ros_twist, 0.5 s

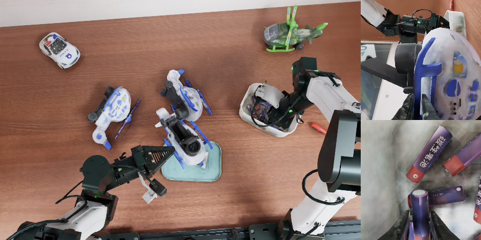R 336 -257 29, -1 29 -96, 79 -59 -19, 17. L 222 50 169, 35 -94 -6, -4 4 -100, 5. Camera 54 33 900, 32 -2 -95, -6 -100 0

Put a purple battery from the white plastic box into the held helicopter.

right_twist: {linear: {x: 0.002, y: -0.003, z: 0.000}, angular: {x: 0.00, y: -0.01, z: 0.00}}
right_gripper: {position: 0.007}
left_twist: {linear: {x: 0.000, y: 0.000, z: 0.000}, angular: {x: 0.00, y: 0.00, z: 0.00}}
left_gripper: {position: 0.000}
